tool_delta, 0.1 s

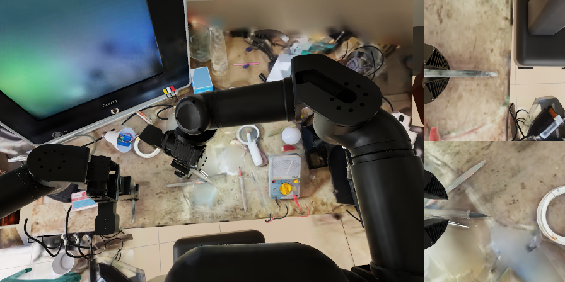R -69 708 156, -2 100 -1, 49 2 87, 26. L -262 760 73, 2 100 -9, -100 1 -10, 9. Camera 777, 0 94 33, 100 0 0

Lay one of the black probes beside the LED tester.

R506506505497498508501 L500500500500500500491
